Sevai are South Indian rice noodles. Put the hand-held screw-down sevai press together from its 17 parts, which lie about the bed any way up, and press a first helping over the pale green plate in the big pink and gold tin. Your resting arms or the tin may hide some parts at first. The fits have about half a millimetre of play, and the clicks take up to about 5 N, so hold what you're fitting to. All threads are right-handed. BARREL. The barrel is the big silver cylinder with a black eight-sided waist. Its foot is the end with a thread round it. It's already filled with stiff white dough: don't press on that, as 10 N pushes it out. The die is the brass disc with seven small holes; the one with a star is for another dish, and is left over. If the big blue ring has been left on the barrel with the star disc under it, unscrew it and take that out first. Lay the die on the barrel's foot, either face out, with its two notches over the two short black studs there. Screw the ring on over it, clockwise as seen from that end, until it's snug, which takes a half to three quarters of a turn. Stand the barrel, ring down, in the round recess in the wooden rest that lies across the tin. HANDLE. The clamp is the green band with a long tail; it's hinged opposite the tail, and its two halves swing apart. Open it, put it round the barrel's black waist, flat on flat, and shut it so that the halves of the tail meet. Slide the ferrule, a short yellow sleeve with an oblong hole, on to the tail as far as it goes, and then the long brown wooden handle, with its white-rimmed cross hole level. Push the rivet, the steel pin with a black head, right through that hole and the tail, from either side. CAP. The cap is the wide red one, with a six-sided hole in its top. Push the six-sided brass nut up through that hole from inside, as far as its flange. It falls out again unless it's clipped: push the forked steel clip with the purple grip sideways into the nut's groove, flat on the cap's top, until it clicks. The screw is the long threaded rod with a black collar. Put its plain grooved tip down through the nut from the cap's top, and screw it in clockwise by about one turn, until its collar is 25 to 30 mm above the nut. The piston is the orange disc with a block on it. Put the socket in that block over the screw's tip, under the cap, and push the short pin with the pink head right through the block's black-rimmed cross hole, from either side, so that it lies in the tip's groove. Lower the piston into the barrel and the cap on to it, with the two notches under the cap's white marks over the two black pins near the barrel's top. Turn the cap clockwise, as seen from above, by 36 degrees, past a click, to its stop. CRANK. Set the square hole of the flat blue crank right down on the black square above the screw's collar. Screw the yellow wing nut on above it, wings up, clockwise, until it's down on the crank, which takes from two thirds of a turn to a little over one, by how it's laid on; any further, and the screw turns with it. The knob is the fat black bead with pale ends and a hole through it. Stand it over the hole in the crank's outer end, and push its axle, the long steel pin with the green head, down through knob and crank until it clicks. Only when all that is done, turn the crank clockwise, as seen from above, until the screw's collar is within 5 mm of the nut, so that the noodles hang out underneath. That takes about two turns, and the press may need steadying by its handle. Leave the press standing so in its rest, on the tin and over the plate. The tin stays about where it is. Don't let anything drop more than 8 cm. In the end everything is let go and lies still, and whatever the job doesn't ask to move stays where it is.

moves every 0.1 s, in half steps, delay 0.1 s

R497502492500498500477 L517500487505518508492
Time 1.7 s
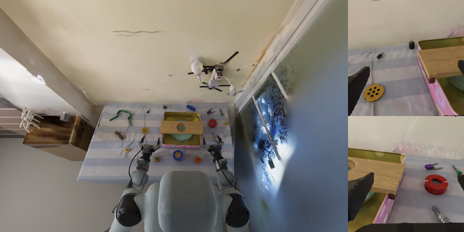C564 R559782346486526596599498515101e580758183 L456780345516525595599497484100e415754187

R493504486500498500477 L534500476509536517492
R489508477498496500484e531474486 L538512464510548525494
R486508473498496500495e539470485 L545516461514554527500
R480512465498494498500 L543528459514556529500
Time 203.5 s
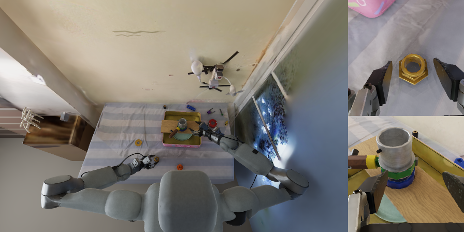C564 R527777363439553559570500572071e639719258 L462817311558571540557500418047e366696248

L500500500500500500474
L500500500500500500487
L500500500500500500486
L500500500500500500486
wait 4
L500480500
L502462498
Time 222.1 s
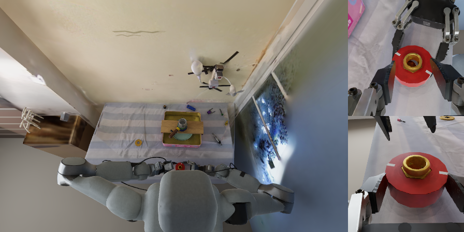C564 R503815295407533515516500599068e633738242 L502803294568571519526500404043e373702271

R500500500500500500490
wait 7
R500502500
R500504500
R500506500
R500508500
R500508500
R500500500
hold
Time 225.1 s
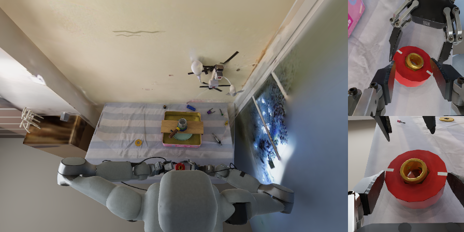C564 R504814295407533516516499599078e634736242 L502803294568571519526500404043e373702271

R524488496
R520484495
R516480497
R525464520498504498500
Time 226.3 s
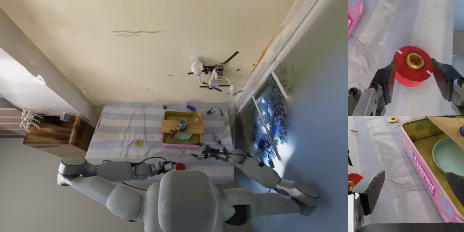C564 R530791328422553532542508590078e643713244 L502803294568571519526500404043e373702271

R568482625493524484500
R568490623491526481500e486544523
R568494627491526481500e482554533
R568496627491526485500
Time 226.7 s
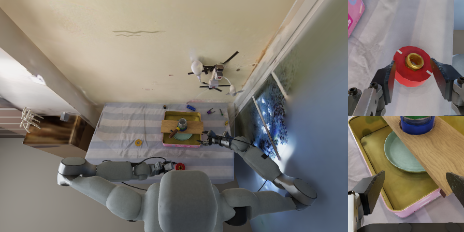C564 R543790352436566540559508581078e640719249 L502803294568571519526500404043e373702271

R570502627491526483500
R570506627491526483500
R568510625491526483500
R570528619491524483500
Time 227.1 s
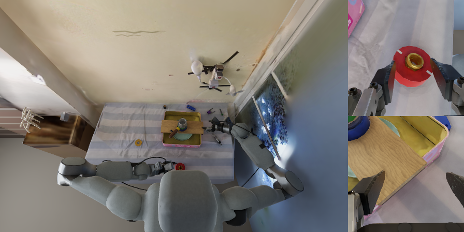C564 R557793376452576545573506568078e635726262 L502803294568571519526500404043e373702271

R567542615491524483500
R566554600491522483500
R558556590491518483500
R548544569493516490500e470482566
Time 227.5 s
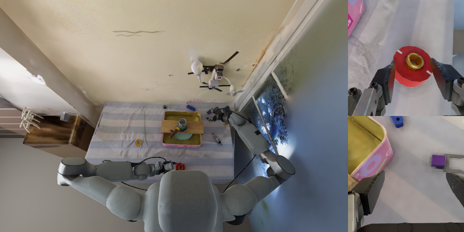C564 R567803397467583545583502556078e629724278 L502803294568571519526500404043e373702271

R537530552495512492500
R526516528498506494500
R509504511
R506500502
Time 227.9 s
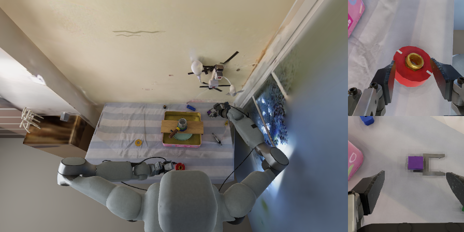C564 R571807403472585545585500552078e625722286 L502803294568571519526500404043e373702271

R504498502
R504498502
R504498502
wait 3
Re503472510
Re507444520
R506500498e504434524
R506500498
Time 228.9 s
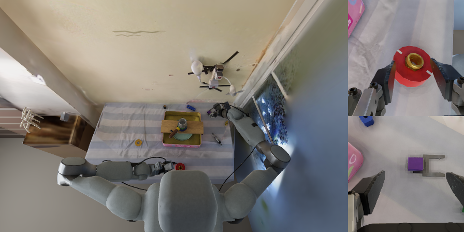C564 R571808402472585545585500553078e626716287 L502803294568571519526500404043e373702271

R506494504
R499482512
R499486508
R504494506
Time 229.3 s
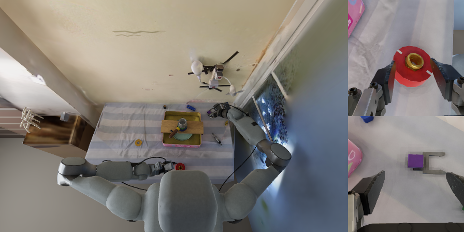C564 R572807403473585545585500552078e626713289 L502803294568571519526500404043e373702271

hold
hold
hold
hold
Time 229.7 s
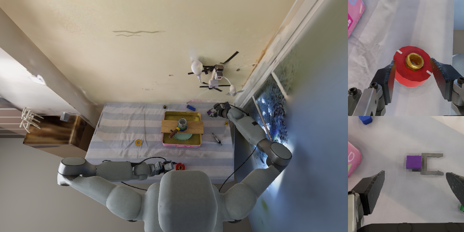C564 R572807403473585545585500552078e626712289 L502803294568571519526500404043e373702271

hold
hold
hold
R493516508498502500468
R489532517498502500468
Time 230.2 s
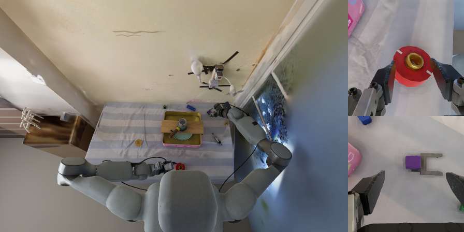C564 R572807404473585545586500552074e625712290 L502803294568571519526500404043e373702271

R485544519498502500477
R491548517498502500493
R491544515e474500530
R491540513e474494530
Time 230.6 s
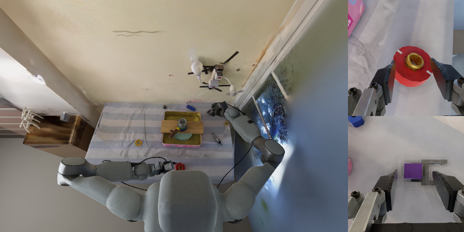C564 R569816408473585545586501550047e620715295 L502803294568571519526500404043e373702271

R499522508
R502506502
hold
hold
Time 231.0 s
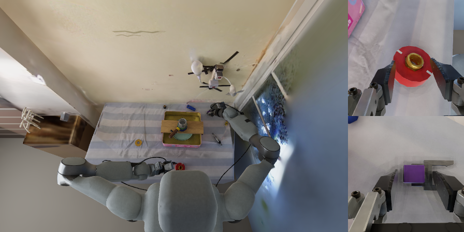C564 R569818409474585545586500551047e618715298 L502803294568571519526500404043e373702271

hold
R498500500500500500464
R498500500500500500464
R498500498500500500474
R500502496500500500486
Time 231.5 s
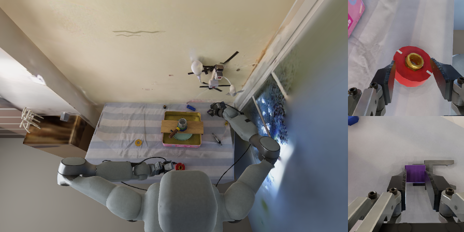C564 R569818410474585545586500551025e618715298 L502803294568571519526500404043e373702271

R500502498500500500486
R502502498500500500486
hold
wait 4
R500482498 L500502500500498498540
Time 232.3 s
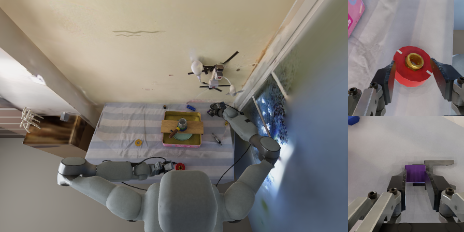C564 R569818409473585546586500551025e619714297 L502803294568571519526500404043e373702271

R500464498 L500502498502496498540
R487438477502482500490 L496506496502494498536
R473420456502466502490 L498504494500494496518
R467412430502454502490e538424472 L498504494500494496507
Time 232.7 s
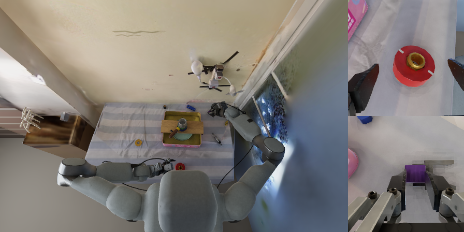C564 R568811405470586542582500558025e622710295 L502803294569569522529501404085e373703270

R458406413502444500490e536418470 L498504496502494496500
R456418401502438498490 L498504496500492496500
R454430401504438500490 L498506494500492496500
R455456397502436502490 L498506494502492496500
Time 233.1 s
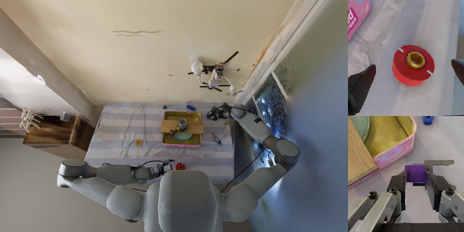C564 R561795386456585527552500586025e628697289 L502804294569567526534501406089e372704269

R457472397502436502490 L496506494502492496500
R459482395502438500490 L496506494500492494500
R459484395502438500490 L496508494500490494500
R455486395500436500490 L494510494502490496500
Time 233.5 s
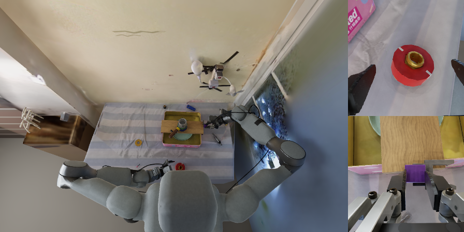C564 R552791360447585502502499600025e630692286 L501805293570564532540502408089e372707268

R455490395500436500490 L497508492502490496500
R453494395502436502490 L499508492502490494500
R455500395502436502490 L499508490502492494500
R455504393500434500490 L497508492500492494500
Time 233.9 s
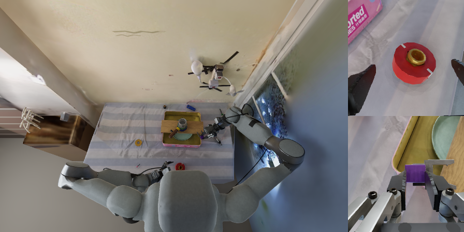C564 R544791338452585479457499590025e628691289 L500806293570560538546503411089e372709267

R453502393500434500490 L496506494500490494500
R455508393502434500490 L496508494502490496500
R457516391502434500490 L499508490502492496500
R457534387500434500490 L501506492500494496500
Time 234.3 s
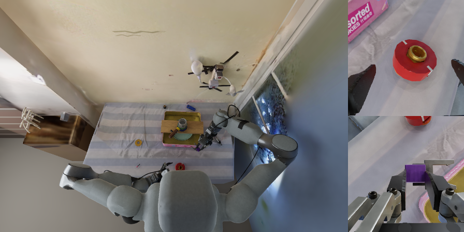C564 R537793320465586462424498565025e623691296 L500807292569558544552503415089e373712267

R457550385498434500490 L499506492500494496500
R461554391498440500490e428510563 L498504496502494496500
R462552399498444502490e424512561 L498506494500494496500
R466538436498462500490 L500506494500494496500
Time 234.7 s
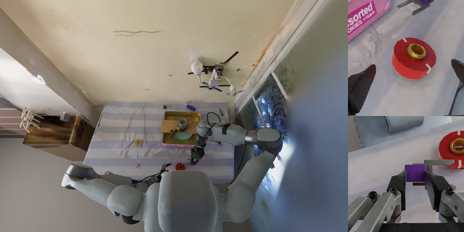C564 R529804296487586450402498521025e610694307 L499808291568555548556502417089e374715267

R458524467498480500490 L500506494502494496500
R474510492502492500490 L500504496
R490502501 L500502496
R498498504
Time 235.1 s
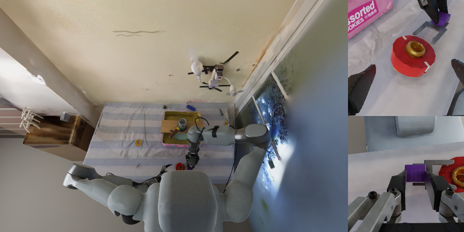C564 R524808292492585449401499512025e602696313 L499809291568554550558502419089e374717268

R496498504
R496498502
R498498502
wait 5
L512508505
L525516512500504500500
L529522516
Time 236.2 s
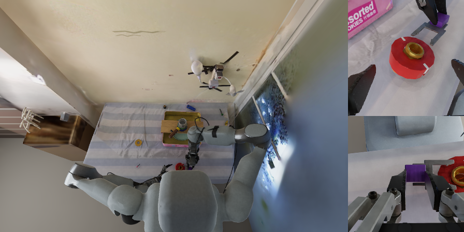C564 R523807292492586449401498512025e602696313 L502810291569553549558501418089e376719270

L527524520
L525522520
L523522518
L511514511
